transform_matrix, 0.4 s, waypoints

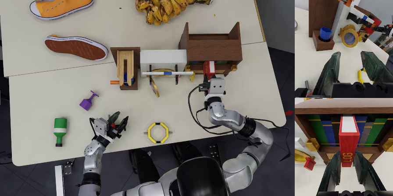R 361 -173 162, 93 -16 -34, -17 -99 0, 22. L 284 183 130, 66 -73 -16, -63 -66 42, 41. Camera 140 118 1106, 19 -4 -98, -21 -98 0
right matrix: 0.336 -0.170 0.926 0.361 -0.063 -0.985 -0.158 -0.173 0.940 -0.005 -0.342 0.162; gripper: 0.022
left matrix: 0.407 -0.628 0.664 0.284 0.178 -0.658 -0.732 0.183 0.896 0.416 -0.156 0.130; gripper: 0.041

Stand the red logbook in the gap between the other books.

right matrix: 0.336 -0.172 0.926 0.371 -0.058 -0.985 -0.162 -0.176 0.940 0.000 -0.341 0.162; gripper: 0.004
left matrix: 0.407 -0.631 0.660 0.283 0.179 -0.654 -0.735 0.183 0.895 0.418 -0.153 0.130
